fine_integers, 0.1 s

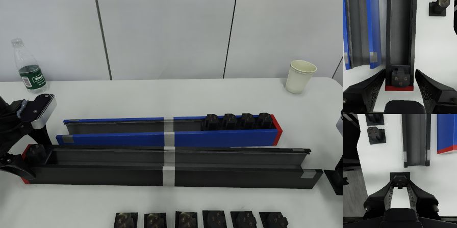R 262 -339 67, 1 24 -97, 100 -8 -1, 32. L 320 272 52, -3 -29 -96, -100 3 2, 74. Camera 8 -5 435, 76 -1 -65, -1 -100 0
26220,-33865,6743,-21794,-20038,-2516,3200,32016,27211,5182,20209,-20858,2760,7411

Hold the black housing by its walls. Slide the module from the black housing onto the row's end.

20632,-31922,4443,-21772,-19902,-2451,2052,32240,27172,5931,20247,-20886,2879,7382
